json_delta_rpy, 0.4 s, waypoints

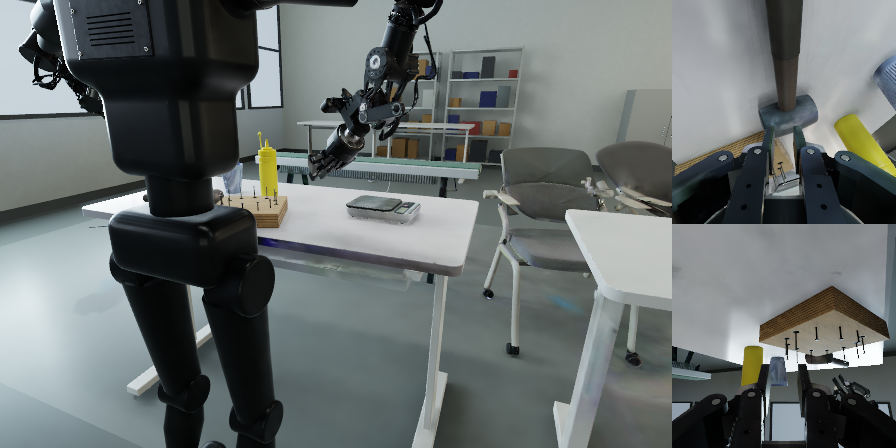R 298 -152 153, 34 69 -64, -90 43 0, 25. L 338 351 97, 37 -51 -78, 93 19 32, 19. Camera -575 -596 339, 87 39 -31, 41 -91 0

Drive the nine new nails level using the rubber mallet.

{"right": {"position": {"x": 0.1, "y": 0.2, "z": 0.1}, "rotation": {"roll": 0.0, "pitch": 0.0, "yaw": 0.1}}, "left": {"position": {"x": 2.0, "y": -2.5, "z": -7.6}, "rotation": {"roll": 0.0, "pitch": 0.0, "yaw": 0.1}, "grip": 0.64}}
